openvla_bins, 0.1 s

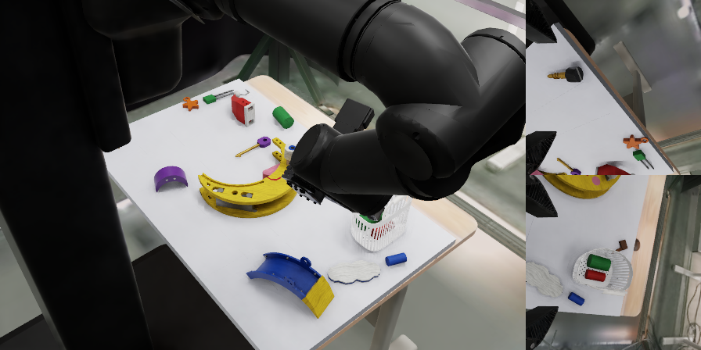R 162 52 1009, 34 29 89, 80 42 -44, 108. L -399 -162 1379, 55 58 60, 83 -48 -29, 107. Camera 898, 0 -73 -68

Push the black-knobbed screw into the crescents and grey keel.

128 128 128 128 128 128 255 126 128 128 127 127 126 255
